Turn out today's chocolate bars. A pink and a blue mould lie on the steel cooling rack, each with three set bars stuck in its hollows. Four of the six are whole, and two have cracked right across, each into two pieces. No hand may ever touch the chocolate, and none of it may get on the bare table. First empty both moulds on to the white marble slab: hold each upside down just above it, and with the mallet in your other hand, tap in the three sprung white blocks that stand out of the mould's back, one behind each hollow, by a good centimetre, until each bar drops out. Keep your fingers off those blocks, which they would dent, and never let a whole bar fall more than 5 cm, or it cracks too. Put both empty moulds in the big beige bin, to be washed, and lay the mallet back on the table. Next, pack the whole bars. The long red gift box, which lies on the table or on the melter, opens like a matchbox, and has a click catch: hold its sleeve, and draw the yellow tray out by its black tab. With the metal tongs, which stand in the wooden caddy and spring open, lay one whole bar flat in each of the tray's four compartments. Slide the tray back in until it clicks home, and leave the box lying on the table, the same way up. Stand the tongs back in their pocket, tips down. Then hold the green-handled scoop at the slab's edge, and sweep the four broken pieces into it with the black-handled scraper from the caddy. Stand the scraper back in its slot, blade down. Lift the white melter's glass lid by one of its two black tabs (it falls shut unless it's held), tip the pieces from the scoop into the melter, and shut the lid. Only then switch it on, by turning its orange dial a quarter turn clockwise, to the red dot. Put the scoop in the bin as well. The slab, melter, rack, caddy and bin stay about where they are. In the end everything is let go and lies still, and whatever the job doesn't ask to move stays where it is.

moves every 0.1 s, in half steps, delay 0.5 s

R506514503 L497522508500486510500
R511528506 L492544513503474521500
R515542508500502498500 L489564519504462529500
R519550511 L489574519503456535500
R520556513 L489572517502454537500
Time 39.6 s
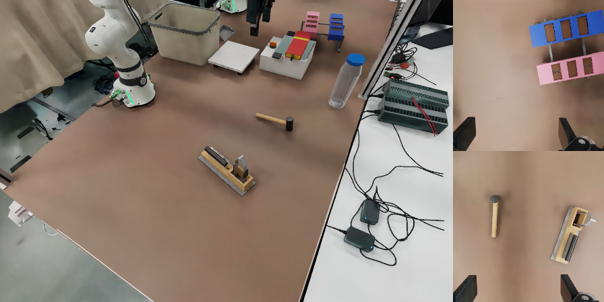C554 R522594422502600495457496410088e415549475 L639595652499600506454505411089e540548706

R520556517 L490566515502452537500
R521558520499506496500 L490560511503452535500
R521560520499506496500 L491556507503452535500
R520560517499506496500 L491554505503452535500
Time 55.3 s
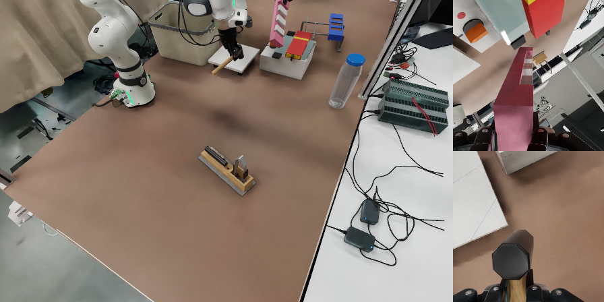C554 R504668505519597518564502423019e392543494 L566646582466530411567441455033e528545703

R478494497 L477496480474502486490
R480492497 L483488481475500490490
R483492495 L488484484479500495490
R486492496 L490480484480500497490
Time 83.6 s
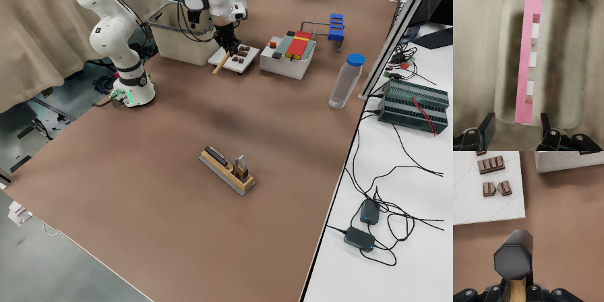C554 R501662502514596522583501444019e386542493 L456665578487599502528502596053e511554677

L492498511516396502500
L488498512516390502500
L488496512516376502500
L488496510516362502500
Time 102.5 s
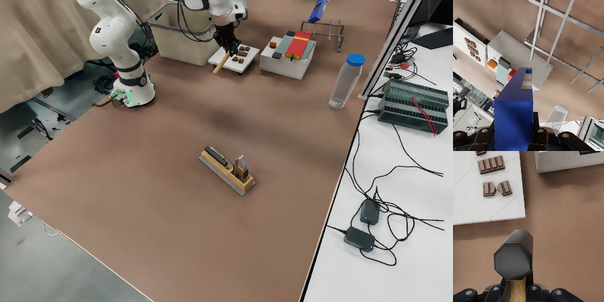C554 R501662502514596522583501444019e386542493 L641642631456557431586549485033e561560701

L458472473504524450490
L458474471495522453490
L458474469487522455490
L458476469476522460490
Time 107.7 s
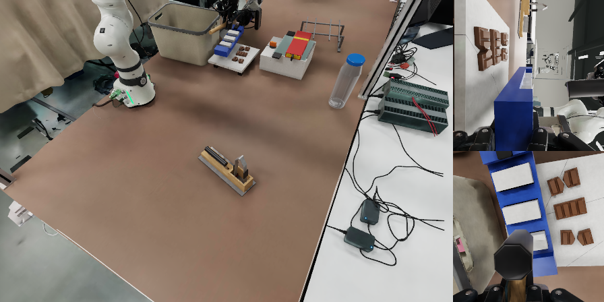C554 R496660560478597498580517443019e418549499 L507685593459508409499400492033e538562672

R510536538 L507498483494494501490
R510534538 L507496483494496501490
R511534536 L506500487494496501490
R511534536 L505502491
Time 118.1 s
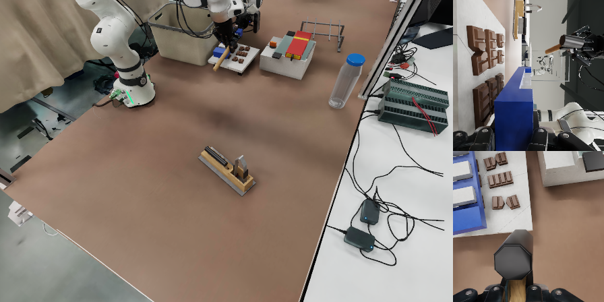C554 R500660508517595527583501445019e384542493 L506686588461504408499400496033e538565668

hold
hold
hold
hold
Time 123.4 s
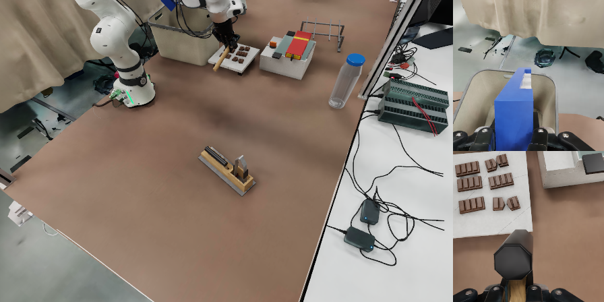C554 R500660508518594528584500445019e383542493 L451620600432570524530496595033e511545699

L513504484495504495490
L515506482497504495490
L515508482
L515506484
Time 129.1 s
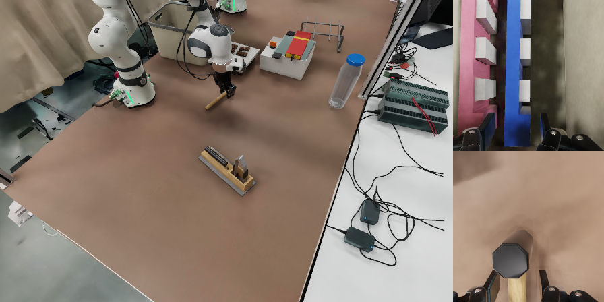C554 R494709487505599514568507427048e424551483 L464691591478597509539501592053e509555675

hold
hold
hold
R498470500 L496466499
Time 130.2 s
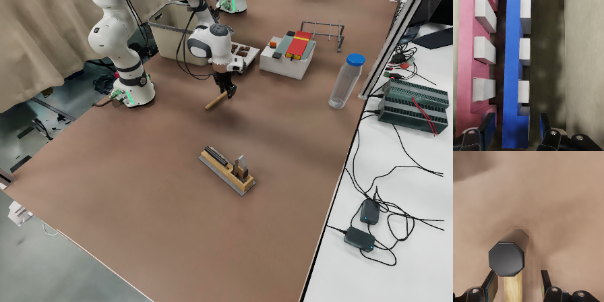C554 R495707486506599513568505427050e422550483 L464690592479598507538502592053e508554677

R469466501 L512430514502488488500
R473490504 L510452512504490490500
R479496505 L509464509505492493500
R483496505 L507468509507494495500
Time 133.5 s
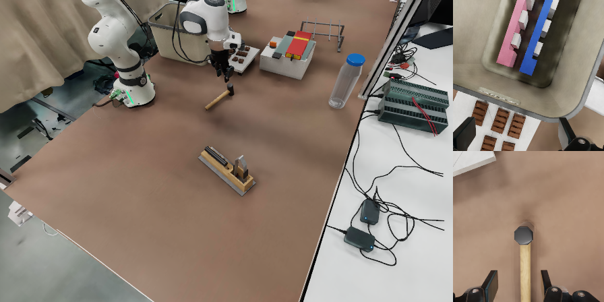C554 R492682484505599513568506427050e397543489 L486651586488599500504500600089e511545697

L586516457498472512500
L584520454496472512500
L586522453496472512500
L587524449496472512500
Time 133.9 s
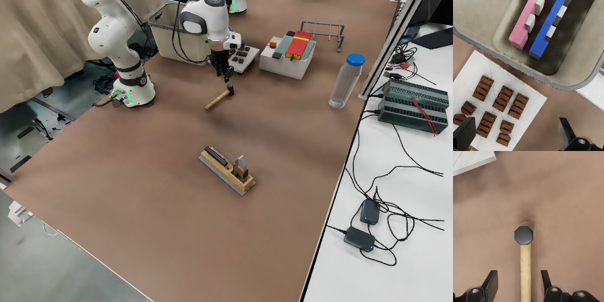C554 R492682484505599513568506427050e397543489 L500650583484599498490500600089e513546697

L587526447496470512500
L590526445494470511500
L590528445495470509500
L592528446495470509500
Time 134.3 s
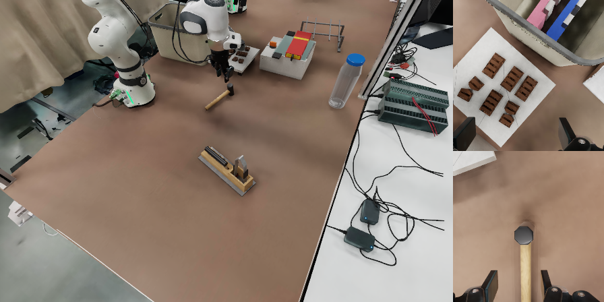C554 R492682484505599513568506427050e397543489 L513651579480598496477499597089e517546694

L592528446496470510500
L592528444496468510500
L594530444496468510500
L594530446496468510500
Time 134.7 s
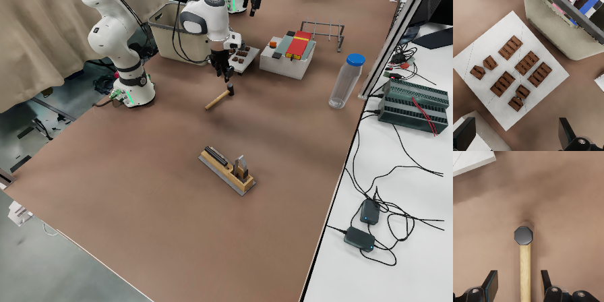C554 R492682484505599513568506427050e397543489 L526654575476597494464497593089e521548690

L595528446496466510500
L595528448496466510500
L595528446499466508500
L595528448499466508500
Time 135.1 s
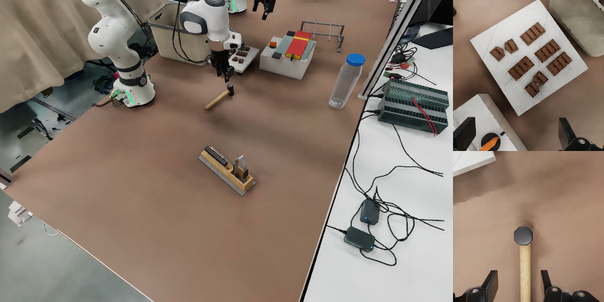C554 R492682484505599513568506427050e398543489 L540657571473596490453496588089e526551685

L595528448498466510500
L595528448498466510500
L597528450500466512500
L597528450500464512500
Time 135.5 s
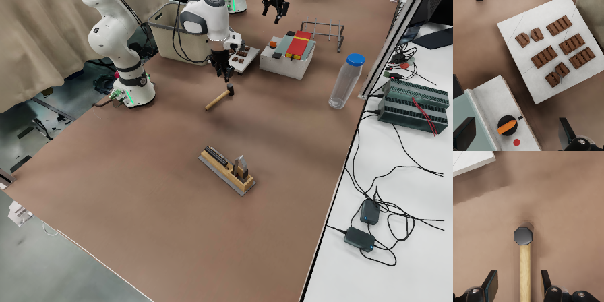C554 R492682484505599513568506427050e398543489 L552659567471595486443495582089e531554680

L597530452500464512500
L594532454500462512500
L588530457502464512500
L566526464502470510500
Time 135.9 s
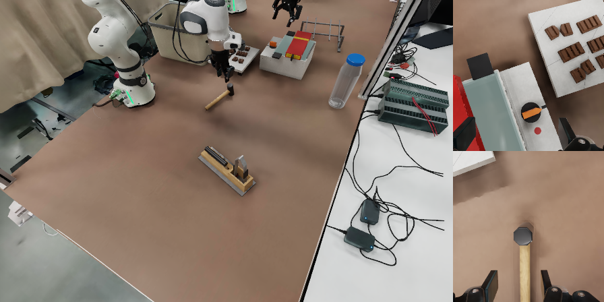C554 R492682484505599513568506427050e398543489 L567662561470593480431493572089e537559675

L551532470500474510500
L537538473500478510500
L530542478501480508500
L527540480501480506500
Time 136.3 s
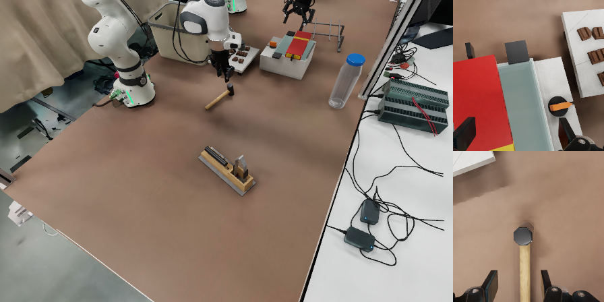C554 R492682484505599513568506427050e398543489 L581665557470592475421490560089e543565671

L525536482501482504500
L525530482499482504500
L525528482498484502500
L525526482498484502500
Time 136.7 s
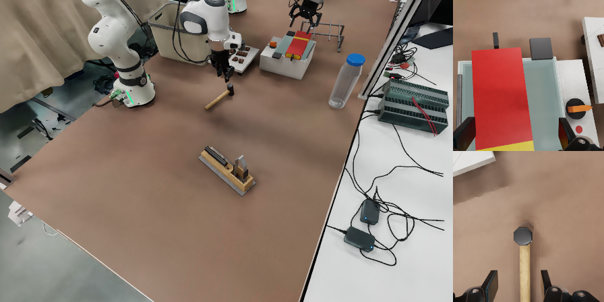C554 R492682484505599513568506427050e398543489 L588669554468591472416487552089e548570668

L527528482498484502500
L525526482498484502500
L523522483498486500500
L519518485498488500500
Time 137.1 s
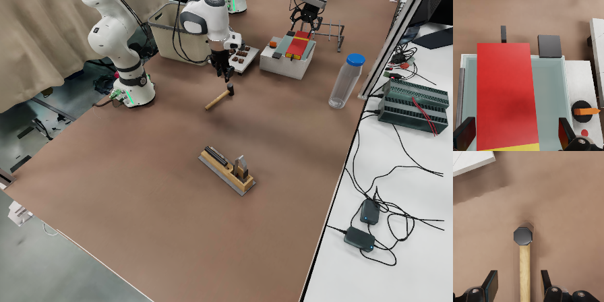C554 R492682484505599513568506427050e398543489 L589672553467590472414484548089e549573666

L517514484498490498500
L516512486498490498500
L514512486498490498500
L512512490498492500500
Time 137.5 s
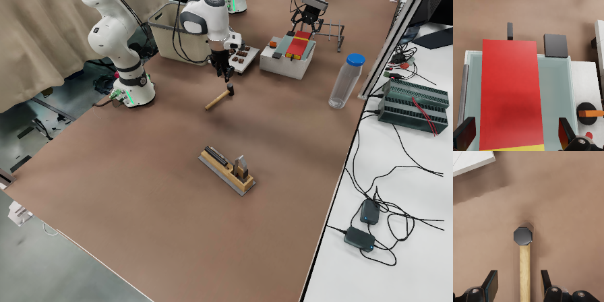C554 R492682484505599513568506427050e398543489 L591674553467590471413482545089e550574666

L507510493
L505506495
hold
hold
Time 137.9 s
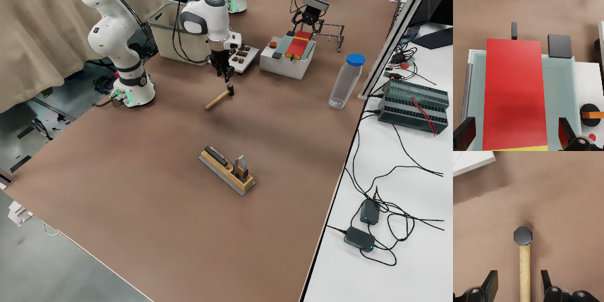C554 R492682484505599513568506427050e398543489 L592675552467590470412483544089e551575665

hold
hold
hold
hold
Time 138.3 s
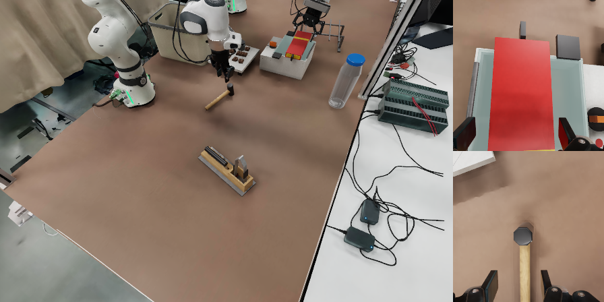C554 R492682484505599513568506427050e398543489 L593677551468589468410483541089e551576665

hold
hold
hold
hold
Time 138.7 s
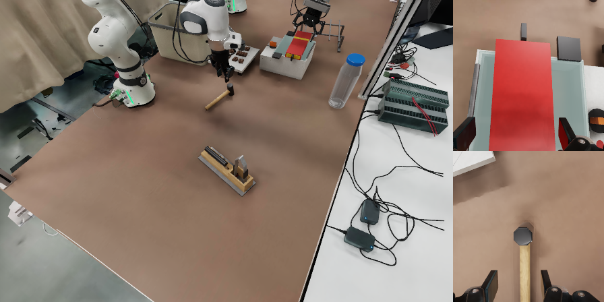C554 R492682484505599513568506427050e398543489 L593676551468589468410483541089e551576664

L497508504500498500500
L497516504
L493522505
L491524507
L487526508
L484526510
L482526509
L482526509
L485524508495502491500
L489522506492502485500
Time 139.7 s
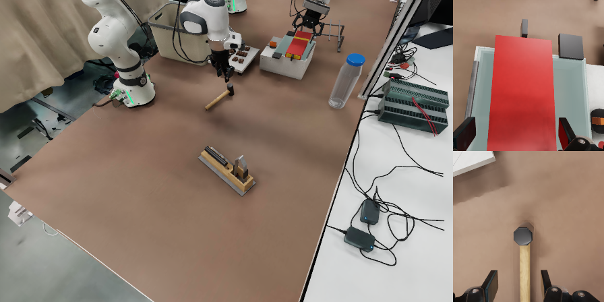C554 R492682484505599513568506427050e398543489 L593679551468589468410483540089e551577664

L491518505489502478500
L493512509488504476500
L494502511489504478500
L494496515491504482500
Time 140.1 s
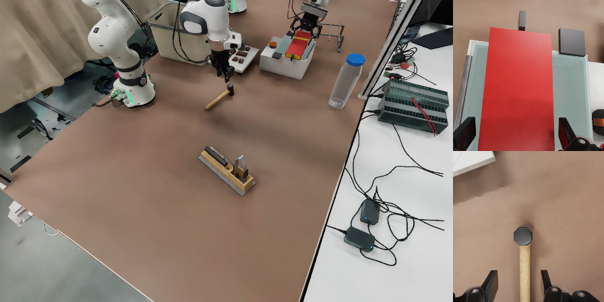C554 R492682484505599513568506427050e398543489 L591683552469590468410483539089e551577664

L493492517494504489500
L491492517497504493500
L490492515499506496460
L490492513498506498460
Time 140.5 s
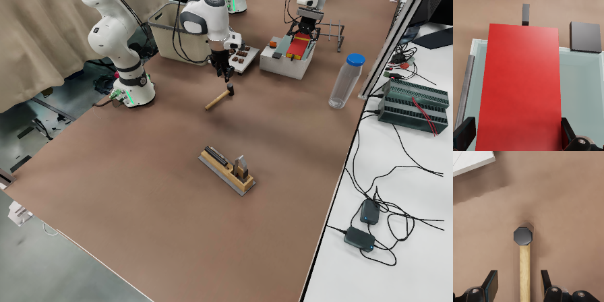C554 R492682484505599513568506427050e398543489 L592687550479591464408494539089e549576663

L490492511498504498460
L493494507498502500460
L495494503500502500460
L498496500500500502460
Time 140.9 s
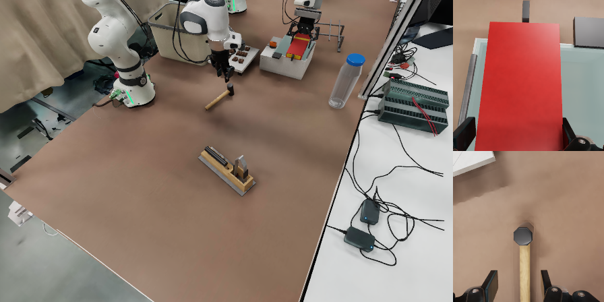C554 R492682484505599513568506427050e398543489 L592687550484591462408500539088e547574664

L502496498
L502498498
hold
hold
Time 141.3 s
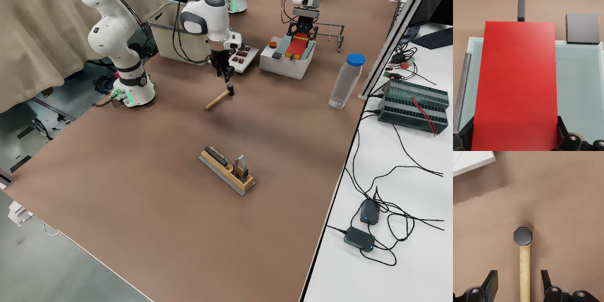C554 R492682484505599513568506427050e398543489 L591687552484591462409501540079e546572665

L499476496
L497452495
L475446480500494500490
L448452468502490500490
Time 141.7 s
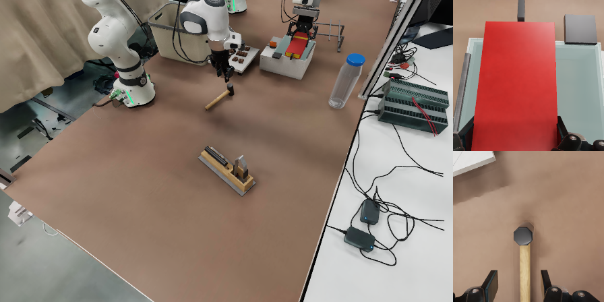C554 R492682484505599513568506427050e398543489 L591686552484591461408501540079e546572666

L427464460504486501490
L416484456506486501490
L416496456506486499490
L426504458505486497490
L430506459505486495490
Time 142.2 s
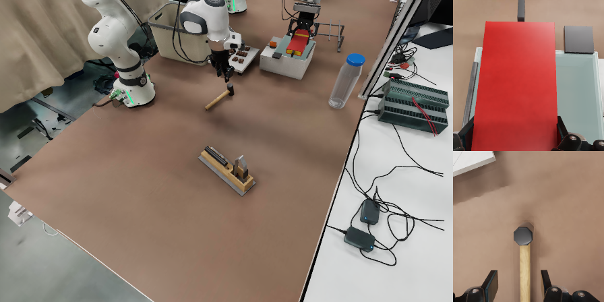C554 R492682484505599513568506427050e398543489 L590681550484590459408502539079e545570666

L432508457503486494490
L434508455503486494490
R502502498500498498500 L434508453503486494490
R504502499 L435510451503488494490
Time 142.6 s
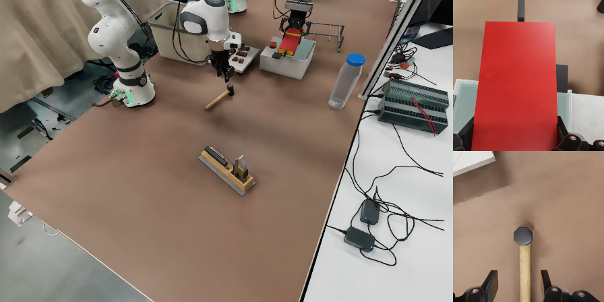C554 R492682484505599513568506427050e398543489 L577677543484590459406499535079e540569665

R507504497502496498500 L435512447503488494490
R524510488505488497500 L436514441503488494490
R540516476507480495500 L437514436501486494490
R554520468509476495500 L440516432501486494490
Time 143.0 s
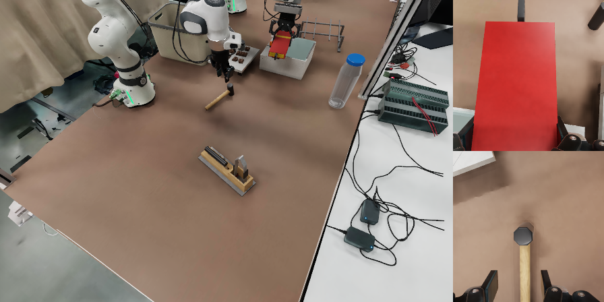C554 R492682484505599513568506427050e398543489 L563676536485590459405498531079e535569663

R569526460511472494500 L443524426501486492490
R579528458513470494500 L448532421501486492490
R581530458513470494500 L452538420499488492490
R584532456515468494486 L466556420499488494490
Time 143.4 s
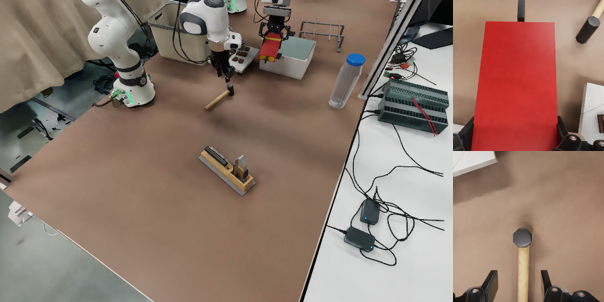C554 R493683484507599514571505430050e399543488 L550676531487590459404498527079e530570660

R582532456515466494486 L478574420499488494490
R578530457517466495489 L488582421499488494490
R578530457517466495500 L501594427499490492490
R578530456517466497500 L508600434497492491490
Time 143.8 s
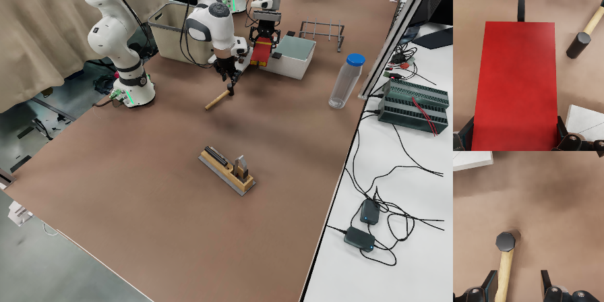C554 R500685479509598520580505440050e406545485 L539677524489591460402498522079e525574656

R578532457517466497500 L514602439497492491490
R579534460517466497500 L514604448497494493490
R576536465517466497500 L515600454497494493490
R558528477514474498500 L512574459497496493490
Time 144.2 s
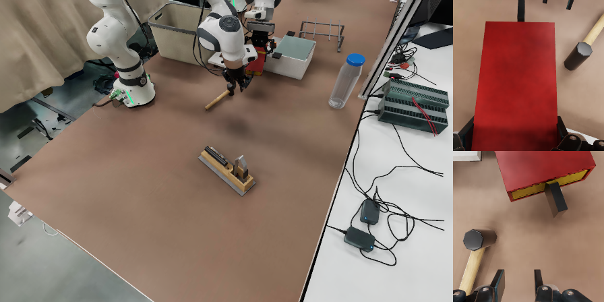C554 R511689473511596526589503454036e418549480 L533686517490591460402497518079e522582650

R552530502514476498500 L510566465497496493490
R545530523514476498500 L509556471497496493490
R539526534512478498500 L508550475497496493490
R529522537510484500500 L508538477497498493490
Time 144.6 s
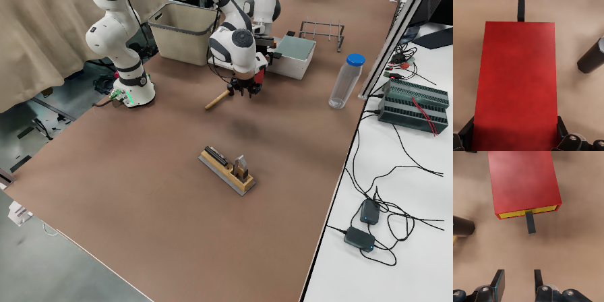C554 R520693466510594533595501470036e427555474 L534700512491591460401497516079e522594644

R519516533508490501500 L505526479497498493490
R512512528508494503500 L505516481497498493490
R508508524506498503500 L505510483497498493490
R509508522 L505510483497498495490
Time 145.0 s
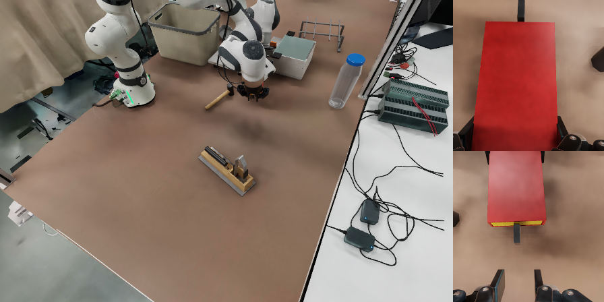C554 R527697465508592538598499481036e434560469 L534709510492591460401498515079e522602641

R507508521 L504510485
R507510521 L502510486
R507510519 L502510490
R508510515 L499506494
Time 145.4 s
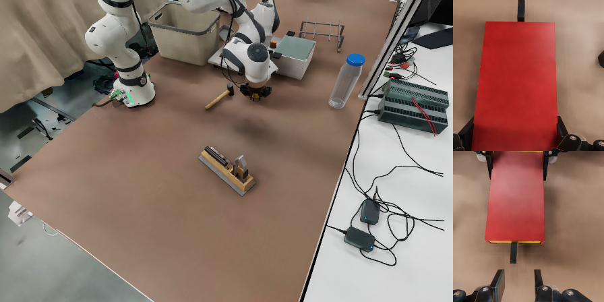C554 R530700470507591541599499486036e437563469 L534712509492591460401498514079e522605641

R507508509
R507508505
R508506503 L502496502
R508506501 L502496502
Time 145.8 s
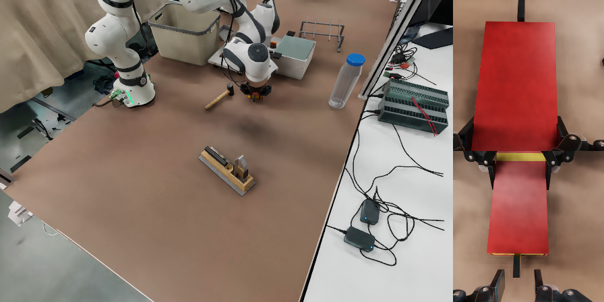C554 R530700473507590542599499486036e438563469 L535712508494591459401500514079e522606640

R508506501 L503498505
R508506501 L501498504
R506504501 L499498504
R504504499 L499498504
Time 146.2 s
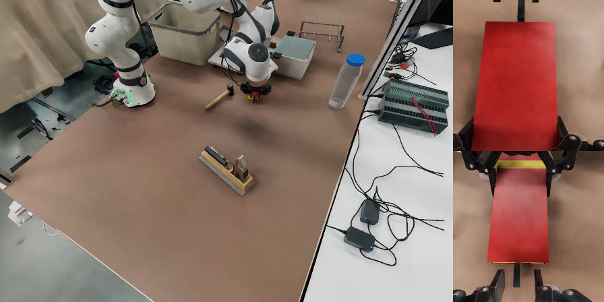C554 R530701474507590543599499487036e438563469 L535713507494591458401500514079e522608640

L499498504
R499500496 L499498504
R496498497 L499498504
R496498499 L499498504
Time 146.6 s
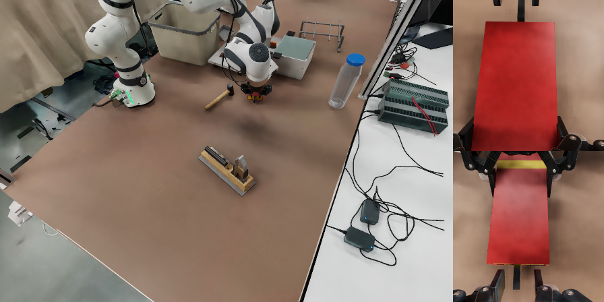C554 R531701474506590543599499487036e438564469 L535713507495591458401501514079e522608640

R496498499 L499498504
R496498501 L499500504
R496498499 L499500504
R496498499 L499500504
